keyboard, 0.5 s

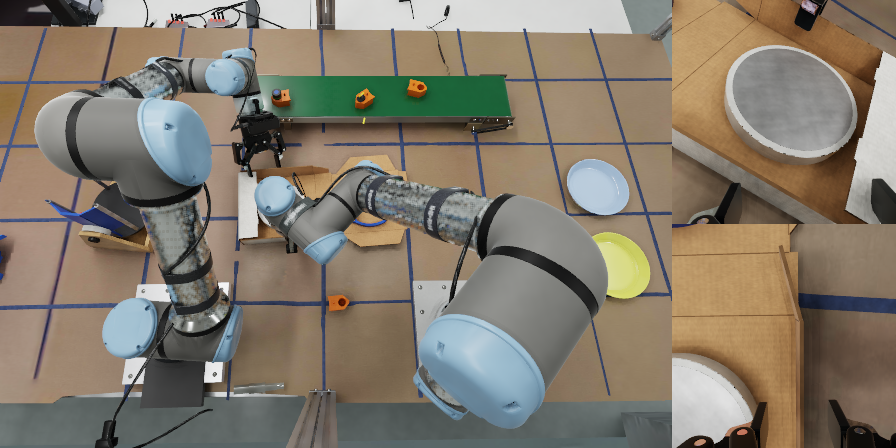R -105 935 273, 1 100 2, 10 2 -99, 44. L -196 942 465, 16 68 -71, -81 -32 -48, 88. Camera 987, 1 95 31, 100 -1 0

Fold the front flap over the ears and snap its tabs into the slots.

R> a34 r26 w33 q24
